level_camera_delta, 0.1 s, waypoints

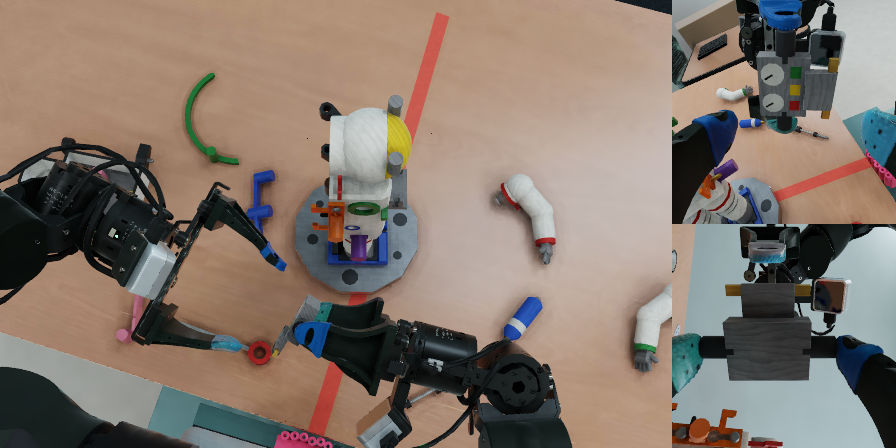R -24 673 125, -97 -10 24, 1 -93 -37, 82. L -78 670 144, 87 17 -46, -48 33 -81, 78. Camera 912, 0 95 31, 100 0 0

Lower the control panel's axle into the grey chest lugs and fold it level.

R499502500500498499460 L500500500501500501501
